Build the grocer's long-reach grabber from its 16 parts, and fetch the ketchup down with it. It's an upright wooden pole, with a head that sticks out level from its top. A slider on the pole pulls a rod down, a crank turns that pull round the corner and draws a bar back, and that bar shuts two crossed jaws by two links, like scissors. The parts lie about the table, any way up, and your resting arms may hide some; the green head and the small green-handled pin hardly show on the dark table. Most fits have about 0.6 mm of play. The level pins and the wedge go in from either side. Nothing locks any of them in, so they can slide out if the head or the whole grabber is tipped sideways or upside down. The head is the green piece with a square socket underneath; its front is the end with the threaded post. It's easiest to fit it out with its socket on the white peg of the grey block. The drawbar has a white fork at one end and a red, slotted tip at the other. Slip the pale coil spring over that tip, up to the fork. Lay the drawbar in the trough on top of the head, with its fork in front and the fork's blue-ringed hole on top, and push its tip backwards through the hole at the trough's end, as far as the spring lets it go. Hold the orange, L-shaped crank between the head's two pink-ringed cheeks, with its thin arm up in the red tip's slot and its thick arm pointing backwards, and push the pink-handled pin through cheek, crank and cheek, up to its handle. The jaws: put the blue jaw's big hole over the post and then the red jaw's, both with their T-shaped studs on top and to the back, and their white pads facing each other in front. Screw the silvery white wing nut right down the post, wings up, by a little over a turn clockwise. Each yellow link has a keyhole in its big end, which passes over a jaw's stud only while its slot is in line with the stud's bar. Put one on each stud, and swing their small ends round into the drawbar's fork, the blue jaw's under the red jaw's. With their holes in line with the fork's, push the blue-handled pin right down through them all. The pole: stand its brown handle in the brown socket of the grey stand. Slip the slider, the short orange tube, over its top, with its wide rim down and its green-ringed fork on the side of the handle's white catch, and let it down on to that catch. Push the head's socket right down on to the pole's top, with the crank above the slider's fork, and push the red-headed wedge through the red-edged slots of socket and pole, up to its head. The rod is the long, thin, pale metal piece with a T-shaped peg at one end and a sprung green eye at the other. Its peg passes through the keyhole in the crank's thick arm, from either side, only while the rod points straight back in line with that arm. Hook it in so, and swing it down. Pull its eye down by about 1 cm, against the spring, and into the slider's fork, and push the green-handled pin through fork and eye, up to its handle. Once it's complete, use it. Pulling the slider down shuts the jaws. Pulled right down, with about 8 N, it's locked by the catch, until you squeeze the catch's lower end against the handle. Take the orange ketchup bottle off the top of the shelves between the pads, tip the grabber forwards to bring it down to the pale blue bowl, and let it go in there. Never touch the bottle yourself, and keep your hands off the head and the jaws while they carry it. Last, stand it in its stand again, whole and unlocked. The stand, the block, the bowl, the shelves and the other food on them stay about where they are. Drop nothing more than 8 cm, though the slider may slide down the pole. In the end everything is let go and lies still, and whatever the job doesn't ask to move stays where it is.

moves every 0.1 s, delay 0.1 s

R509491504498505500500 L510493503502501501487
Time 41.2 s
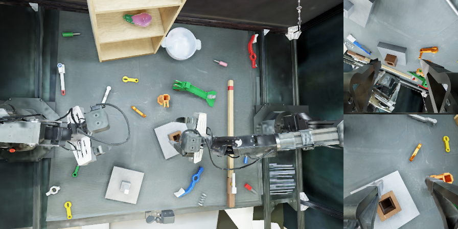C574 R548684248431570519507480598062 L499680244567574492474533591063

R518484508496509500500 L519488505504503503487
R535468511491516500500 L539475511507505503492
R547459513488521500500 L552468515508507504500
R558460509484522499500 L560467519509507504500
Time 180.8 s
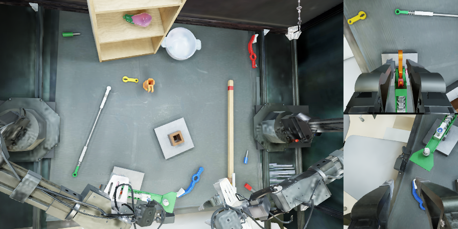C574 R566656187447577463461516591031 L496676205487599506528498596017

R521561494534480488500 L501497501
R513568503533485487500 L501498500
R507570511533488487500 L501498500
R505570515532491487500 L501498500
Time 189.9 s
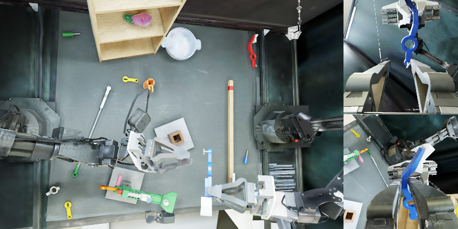C574 R549612217410543501464423553008 L544617234589455502540579453031

R500496498 L502512499502500503500
R500496498 L502512500502500503500
R501497498 L501512500502500502500
R501498498 L501511501
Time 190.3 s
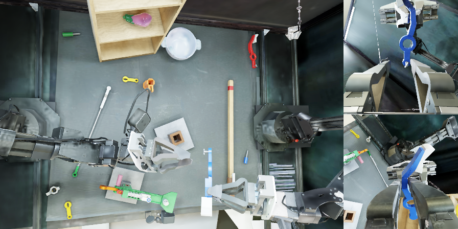C574 R549611217410543501464424554008 L544618234590456501539579453031

R501498498 L501511500
R501498498 L501511500
R501498498 L502512500501499503500
R501498499 L501511500501499503500
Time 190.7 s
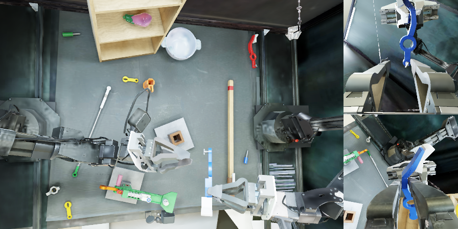C574 R549611217409543501465424554008 L544617234590456502540579453031

L502512499502500503500
L501511498502500502500
L501510498502500502500
L501510499
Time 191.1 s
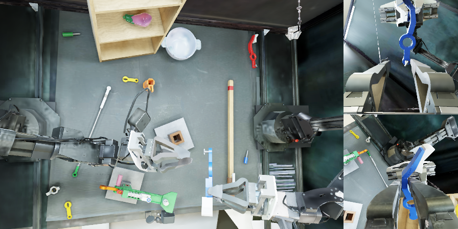C574 R549611217409542501465424554008 L544618234590456502540579453031

L501511498502500502500
L501511498502500502500
L501510498
L504509498502500503500
L507508498502500503500
L512504498502500503500
L516500499
L519499499
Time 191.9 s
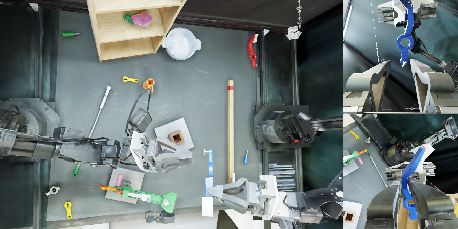C574 R549611217409542501465424554008 L546618234591458502538580453031

L519499499502500502500
L516500499
L514500499
L509503500
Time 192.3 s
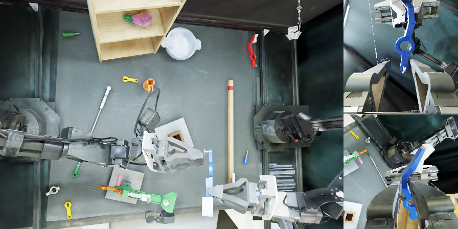C574 R549611217409542501465424554008 L551616234591459501537580453031

L506504500
L504506500
L504506500
L504506500
L503505500
L503505500
L503505499
L503505499
L503505499
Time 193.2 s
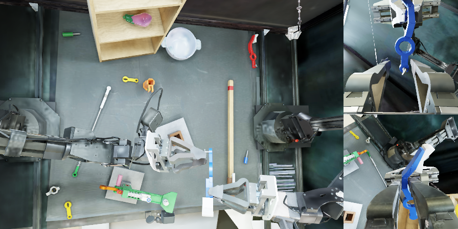C574 R549610217409542501465424554008 L552615234591459501537581453031

L502503499
L501501500
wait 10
L502500500
L504499500
L506497499
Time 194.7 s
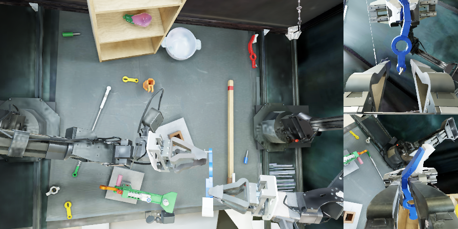C574 R549610217409542501465424554008 L553616234591460501536581454031

L508496499
L507497499
L506497499499500501500
L503499500
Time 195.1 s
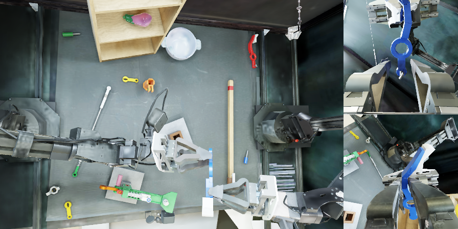C574 R549610217409542501465424554008 L555615233591459501536581454031

hold
hold
hold
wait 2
L500500500500500500468
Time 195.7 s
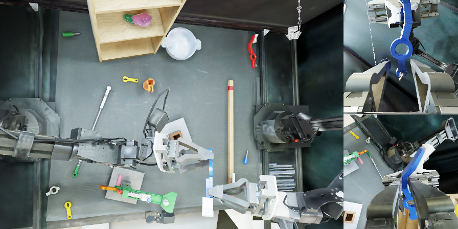C574 R549610217409542501465424554008 L556615233592460501536581454031

L500500499500500500468
L500500499500500500482
L500500500500500500489
L500499500500500500489
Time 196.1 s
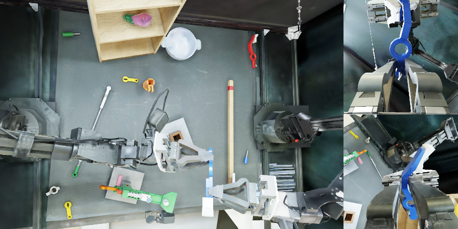C574 R549610217409542501465423554008 L556615233592460501536581454011

L500499500500500500489
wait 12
R499500499500499500514
R499500500500500500512
R499500500500500500509
hold
hold
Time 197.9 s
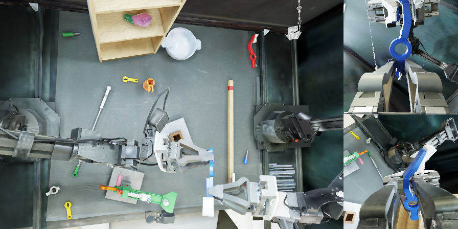C574 R549610217409542500465424554019 L556615233592460501536581454011

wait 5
R503499500
R506497500
R511495500
R517491500
R524489500
R529488500
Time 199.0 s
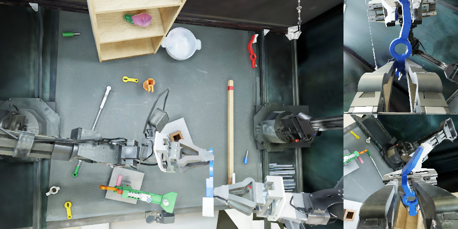C574 R552608217409542501465423554019 L556615233592460501536581454011

R527490499
R523493500
R514498501
R507501501
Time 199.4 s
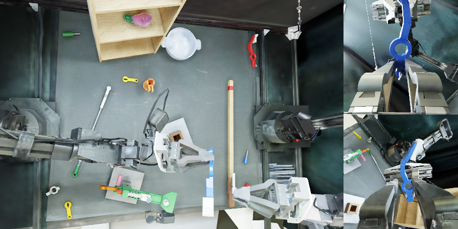C574 R560604217409541500465423554019 L556615233592460501536581454011

R503503502
R502504501
R502504501
R502503502
R502504501
R502503501
R502503501
R502503501
R501503501
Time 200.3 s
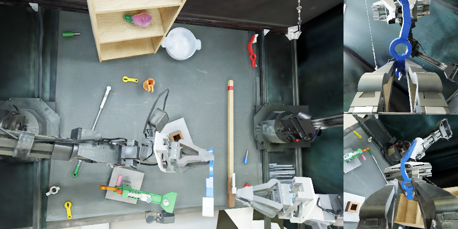C574 R561604217409542500465424554019 L556615233592460501536581454011

R501502500
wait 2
R499508489499496500500
R497513480498493501500
R497522462496487502500
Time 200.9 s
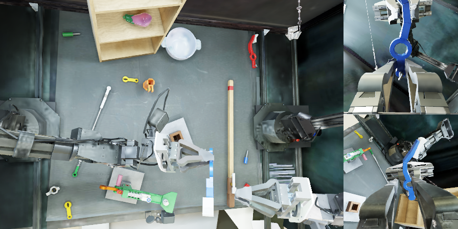C574 R561606216409542498464424554019 L556615233592460501536581454011

R496528450494483502500
R499532445493482501500 L508502490499504505490
R501534445492482501500 L516503480498507510490
R506537445491482500500 L525502462497512517490
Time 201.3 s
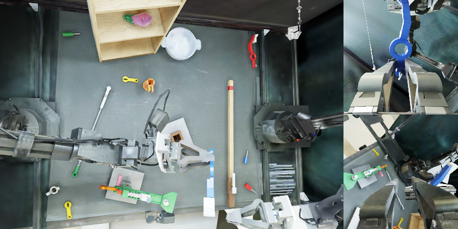C574 R560613202410539481458426552019 L557616233593462501534582454011

R510538445490482500500 L531502449496516522490
R512545449487482498500 L529505440496518526490
R513550452484483497500 L524507440497518528490
R508557468480488494500 L515514440499517532490
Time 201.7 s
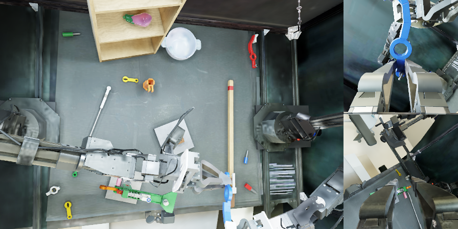C574 R564628181418534455445434551019 L567617217598490484500584446011

R505562480478491492500 L507515444500518530490
R500542494486495494500 L502513458499512524490
R491539513485503493500 L497520465501508526490
R486545524481506491500 L494530466506507531490
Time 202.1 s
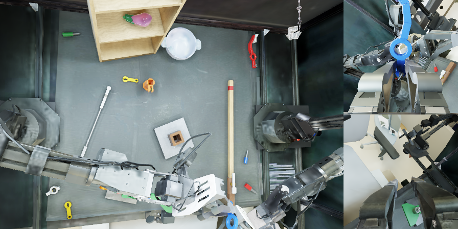C574 R567645173426529439434449555019 L570622201593518467466577447011

R481550539479510489500 L488541470511506536490
R479548549479513489500 L483544475510505537490
R482542554479515490500 L477549485511501538490
R486539555480515491500 L472551492512499539490
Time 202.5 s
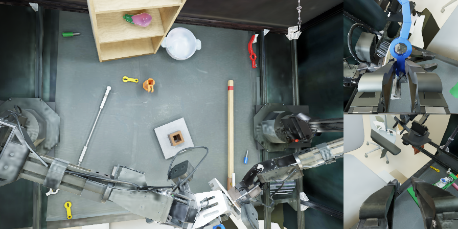C574 R562660183424525440435472570019 L566636192574557465433559455011

R491530547483513494500 L466550501514496540490
R494524540487511496500 L462547506516494540490
R497513523492507498500 L459541513518492539490
R498506512497504499500 L457534515519491537490
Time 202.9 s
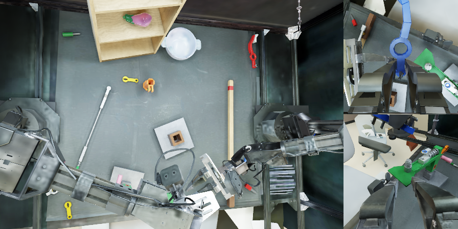C574 R558671199418520447445494583019 L555655192538590479414527457011

R499503506 L464529513516493529490
R499504505 L472526510512495521490
R499503504 L484520505507497511490
R499503504 L492516500503498505490
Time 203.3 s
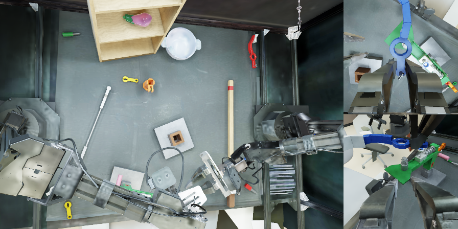C574 R558672201416519448447496585019 L542668198502600499413501451011

R499503504 L495511498
R499503504 L495508499
R499503504 L495504499
R500503504 L496503498
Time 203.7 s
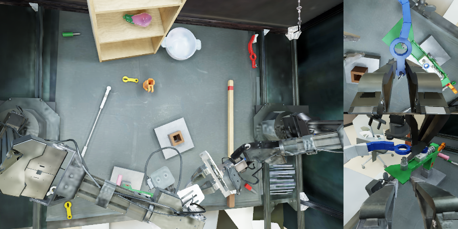C574 R558672201416519448447497585019 L541670198500600501413501450011

R499503504 L496502498
R499503504 L496502498
R499503504 L496503499
R499503504 L496503499
R499502504 L496502498
R499503504 L496502498
R499503504 L495502499
R499502504 L496503499
R499502504 L495502498
R499503504 L496502498
R499502504 L496502498
R499503504 L496503499
R499502504 L496502498
R499501503 L496502498
R499501503 L496502498
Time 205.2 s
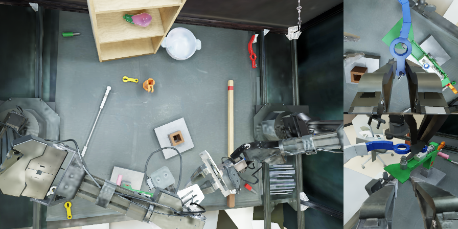C574 R558673201416519449447497585019 L541670198500600501413500450011

R499501503 L495502499
R500501502 L496502498
R499501503 L496502498
R500501503 L496501499
R499499502 L496501499
R499500502 L496501499
R499500502 L497501499
R499500502 L497501499
R499500502 L497501499
R499500502 L498501499
